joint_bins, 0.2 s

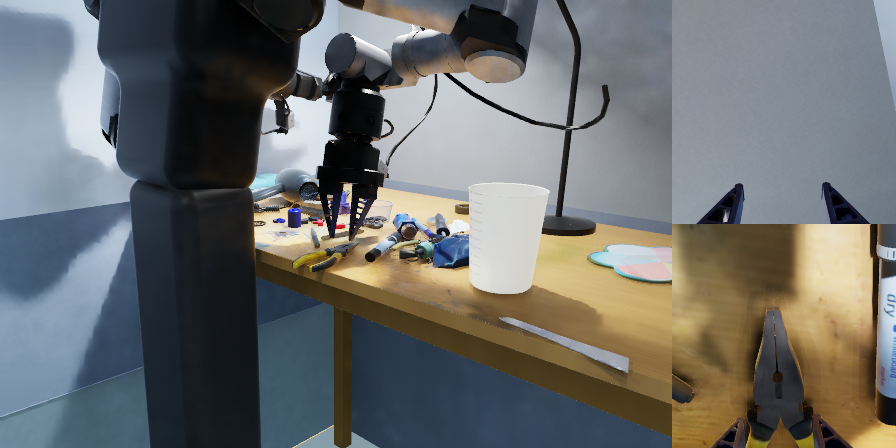R joints -65 -57 77 -137 -75 86 -7, 137 -156 34, -18 -4 -98, 21 -98 0, 35. L joints -3 12 -8 -139 -23 53 -102, 479 252 269, 97 18 -14, -13 95 28, 42. Camera -521 -820 277, 68 70 -24, 72 -70 0

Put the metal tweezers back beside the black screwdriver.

114 136 112 141 106 133 144 83 128 128 128 128 128 128 128 105
